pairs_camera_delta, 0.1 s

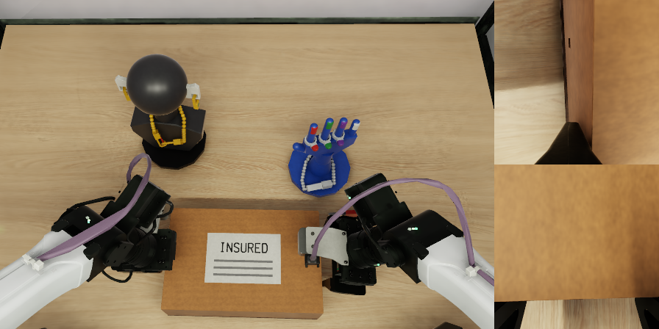R 141 168 803, -43 34 84, 3 -92 39, 78. L -148 165 810, 26 32 91, 97 -6 -25, 0. Camera 871, 1 -40 -92

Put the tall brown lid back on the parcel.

R: position x=-21 y=-3 z=-3 rotation rx=+0.4 ry=-6.3 rz=+2.8 grip=+1 | L: position x=+28 y=-15 z=-3 rotation rx=+3.4 ry=+7.0 rz=-1.3
